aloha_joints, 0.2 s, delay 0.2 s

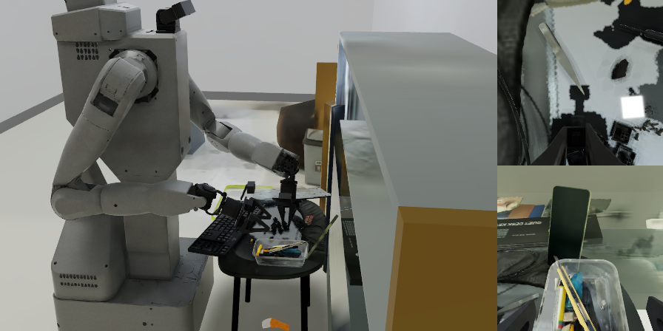R joints 32 -3 -3 126 -4 -26 1, 441 -244 138, 93 1 -36, 1 -100 0, 89. L joints 27 26 -53 -92 -16 36 65, 495 -44 33, -3 -48 -88, -100 7 -1, 15. Camera 548 -1750 877, -10 93 -34, 99 11 0
[0.479, 0.459, -0.927, -1.601, -0.287, 0.624, 1.137, 0.17, 0.557, -0.051, -0.054, 2.206, -0.064, -0.454, 0.019, 0.99]

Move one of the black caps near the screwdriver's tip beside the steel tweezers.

[0.489, 0.433, -0.949, -1.562, -0.293, 0.597, 1.132, 0.13, 0.557, -0.051, -0.054, 2.206, -0.064, -0.454, 0.019, 0.99]
